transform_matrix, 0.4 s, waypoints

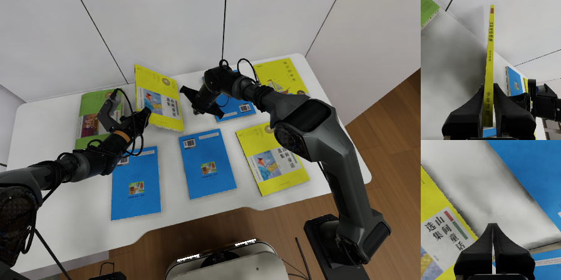R 482 -34 38, 19 29 -94, -62 -70 -35, 0. L 467 133 109, 78 -44 -45, 3 -69 73, 10. Camera 93 9 664, 39 -9 -92, -23 -97 0
right matrix: 0.760 -0.621 0.192 0.482 -0.649 -0.703 0.292 -0.034 -0.047 -0.346 -0.937 0.038; gripper: 0.000
left matrix: 0.630 0.034 0.776 0.467 0.578 -0.687 -0.440 0.133 0.518 0.725 -0.453 0.109; gripper: 0.010

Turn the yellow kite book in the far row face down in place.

right matrix: 0.799 -0.582 0.153 0.467 -0.596 -0.735 0.322 -0.071 -0.075 -0.348 -0.934 0.059
left matrix: 0.605 -0.260 0.753 0.475 0.098 -0.913 -0.395 0.101 0.790 0.313 -0.527 0.192; gripper: 0.000
